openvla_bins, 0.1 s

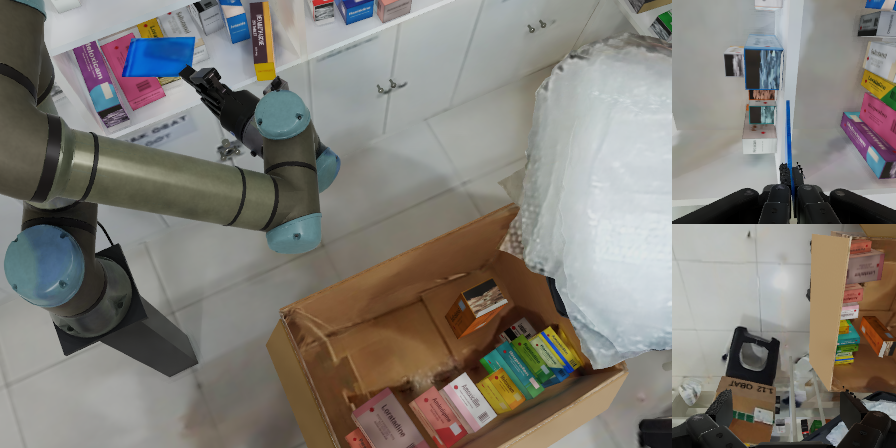R 201 439 609, 44 12 89, -45 -83 33, 88. L -255 -258 1090, -75 -57 34, 9 43 90, 4. Camera 1853, 0 -35 -93

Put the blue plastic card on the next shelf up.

128 128 128 128 128 128 255 119 119 124 124 132 125 0
